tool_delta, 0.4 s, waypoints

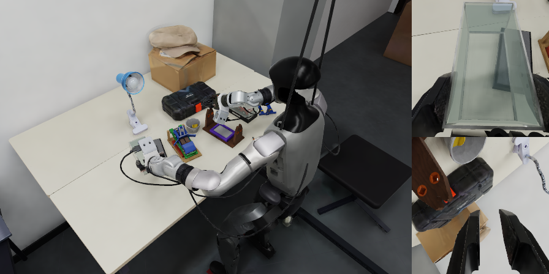R -3 816 1013, -73 53 44, -68 -60 -42, 21. L -219 865 756, -40 56 72, 87 -1 50, 68. Camera 961, 0 71 71, 100 0 0

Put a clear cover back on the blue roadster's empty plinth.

R500500500500500500499 L528544528489503509458
